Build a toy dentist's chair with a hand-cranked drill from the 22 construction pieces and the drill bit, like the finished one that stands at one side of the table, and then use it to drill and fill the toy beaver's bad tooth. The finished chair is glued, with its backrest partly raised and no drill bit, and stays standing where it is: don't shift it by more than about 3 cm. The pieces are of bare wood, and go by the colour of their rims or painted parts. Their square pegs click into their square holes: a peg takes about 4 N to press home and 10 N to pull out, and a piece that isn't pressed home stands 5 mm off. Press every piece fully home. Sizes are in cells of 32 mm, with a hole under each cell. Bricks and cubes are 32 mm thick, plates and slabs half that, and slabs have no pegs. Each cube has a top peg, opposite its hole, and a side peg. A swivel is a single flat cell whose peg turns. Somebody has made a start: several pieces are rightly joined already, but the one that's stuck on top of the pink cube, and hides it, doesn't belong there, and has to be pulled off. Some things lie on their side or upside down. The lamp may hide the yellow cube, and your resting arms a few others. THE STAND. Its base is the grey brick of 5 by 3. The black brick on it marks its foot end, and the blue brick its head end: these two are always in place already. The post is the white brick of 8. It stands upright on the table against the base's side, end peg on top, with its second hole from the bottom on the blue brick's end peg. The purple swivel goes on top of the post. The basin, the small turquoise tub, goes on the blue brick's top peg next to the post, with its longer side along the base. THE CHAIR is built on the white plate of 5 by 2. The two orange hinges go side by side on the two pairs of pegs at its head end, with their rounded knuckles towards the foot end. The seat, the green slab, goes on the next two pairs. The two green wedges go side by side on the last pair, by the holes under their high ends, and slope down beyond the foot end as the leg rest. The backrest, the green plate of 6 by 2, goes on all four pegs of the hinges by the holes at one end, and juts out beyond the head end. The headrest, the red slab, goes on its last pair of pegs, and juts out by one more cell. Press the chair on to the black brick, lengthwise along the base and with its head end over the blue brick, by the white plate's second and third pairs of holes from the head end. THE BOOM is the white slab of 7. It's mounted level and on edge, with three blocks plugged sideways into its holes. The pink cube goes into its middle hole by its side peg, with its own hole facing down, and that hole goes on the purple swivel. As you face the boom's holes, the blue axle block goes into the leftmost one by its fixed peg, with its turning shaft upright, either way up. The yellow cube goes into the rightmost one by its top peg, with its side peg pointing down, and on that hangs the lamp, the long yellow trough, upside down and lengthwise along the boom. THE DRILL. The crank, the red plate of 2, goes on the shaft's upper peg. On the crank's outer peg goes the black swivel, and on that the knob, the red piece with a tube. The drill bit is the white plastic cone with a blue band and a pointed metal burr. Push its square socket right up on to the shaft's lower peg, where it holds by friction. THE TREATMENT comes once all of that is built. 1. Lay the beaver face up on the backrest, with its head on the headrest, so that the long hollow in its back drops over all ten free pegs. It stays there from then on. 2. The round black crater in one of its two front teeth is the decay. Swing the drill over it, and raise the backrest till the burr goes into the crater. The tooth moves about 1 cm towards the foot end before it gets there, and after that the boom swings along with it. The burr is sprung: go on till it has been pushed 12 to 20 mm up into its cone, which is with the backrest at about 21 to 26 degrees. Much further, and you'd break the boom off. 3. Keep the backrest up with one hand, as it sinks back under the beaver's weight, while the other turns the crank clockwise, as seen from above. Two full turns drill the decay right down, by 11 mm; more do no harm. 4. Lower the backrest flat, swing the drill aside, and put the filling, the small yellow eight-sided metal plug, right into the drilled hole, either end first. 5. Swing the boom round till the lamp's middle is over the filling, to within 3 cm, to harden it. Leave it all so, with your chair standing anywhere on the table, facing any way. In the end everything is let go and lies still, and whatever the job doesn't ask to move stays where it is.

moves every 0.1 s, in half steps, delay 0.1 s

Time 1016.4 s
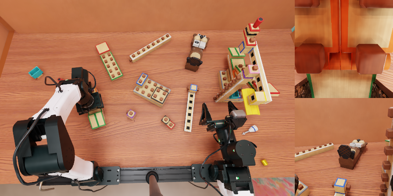C570 R566653302489504599599509510096 L438695309500600500595500532062

L510558437475500493490
L510558437475500493490
L512558437473500493490
L512558437473500493490
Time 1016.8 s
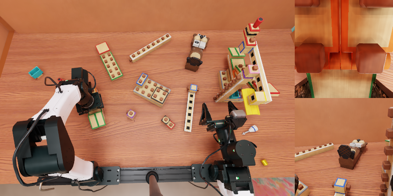C570 R566653302489504599599509510096 L438695309500600501595500532063

L512558437473500493490
L512558437473500493490
L512558437473500493490
L512558437473500493490
L512558437473500493490
L509544453481500494490
L508528469489500496490
L505516485494500497490
L502506498501500496490
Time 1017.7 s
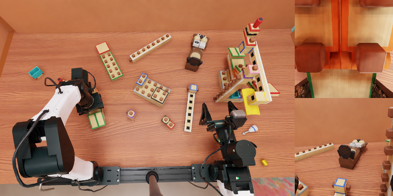C570 R566653302489504599599509510096 L438695309500600502595500532062

L503508493
L503510493
L503510493499500496528
L503510493499500496528
